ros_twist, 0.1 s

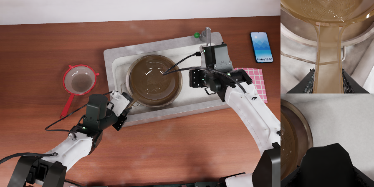R 390 -182 151, 52 8 -85, 4 -100 -7, 47. L 308 81 69, 54 -56 -62, -72 -70 0, 24. Camera 19 34 909, 38 -1 -93, -4 -100 -1

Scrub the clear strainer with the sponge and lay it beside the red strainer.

right_twist: {linear: {x: 0.010, y: 0.132, z: 0.006}, angular: {x: 0.18, y: 0.39, z: -0.22}}
right_gripper: {position: 0.006}
left_twist: {linear: {x: 0.013, y: 0.013, z: 0.009}, angular: {x: -0.01, y: 0.00, z: 0.04}}
left_gripper: {position: 0.000}
